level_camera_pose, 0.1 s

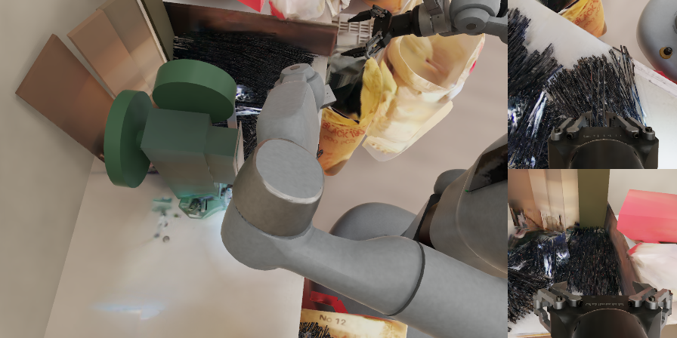R 233 815 647, -80 57 20, 24 -1 97, 102. L 68 917 404, -6 99 13, 39 14 -91, 24. Camera 1023, 0 94 33, 100 0 0
R558704412420557520524499597102 L517729351494599513539514409024

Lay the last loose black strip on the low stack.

L520727348495599512539513409026
